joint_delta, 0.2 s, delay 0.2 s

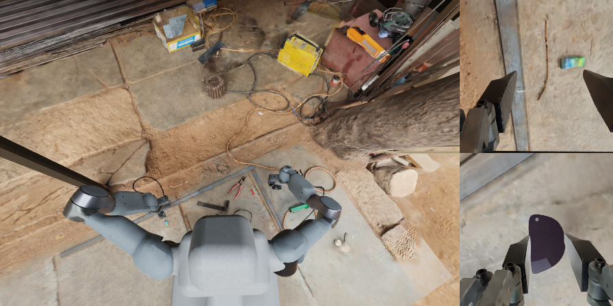R joints -18 39 -51 66 -3 -18 -51, 420 -378 44, 0 1 -100, 100 -7 -1, 32. L joints -46 -32 146 -107 -58 20 5, 248 396 141, -1 0 -100, -92 -40 1, 59. Camera 39 -10 1528, 41 -2 -91, -3 -100 1

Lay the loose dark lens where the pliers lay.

R492480509449515542506468 L500500500500500500500501
